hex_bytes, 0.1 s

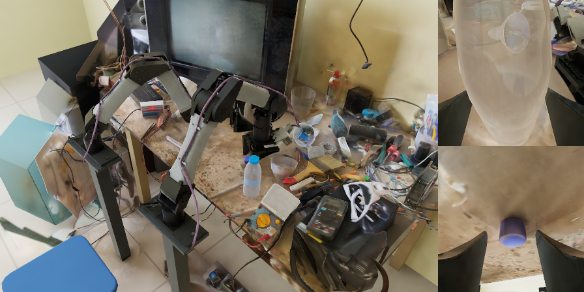R 111 873 972, 0 100 -1, 25 -1 -97, 60. L 133 808 1113, 99 1 -10, -10 0 -99, 87. Camera 894, 0 64 77, 100 0 0

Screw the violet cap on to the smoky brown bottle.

7FA8038038008008004E98048037FD800800800000
